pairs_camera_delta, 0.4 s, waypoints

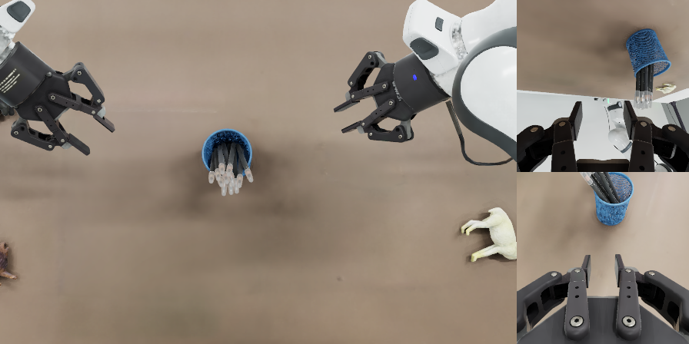R 136 -84 700, -59 28 76, -32 -94 10, 31. L -246 -53 691, 56 55 62, 75 -66 -9, 50. Camera 883, 1 -12 -99

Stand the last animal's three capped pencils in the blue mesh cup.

R: position x=-2 y=+0 z=-3 rotation rx=+0.0 ry=+0.5 rz=-0.1 grip=+1 | L: position x=+0 y=+0 z=+0 rotation rx=-0.1 ry=+0.0 rz=-0.1 grip=+1
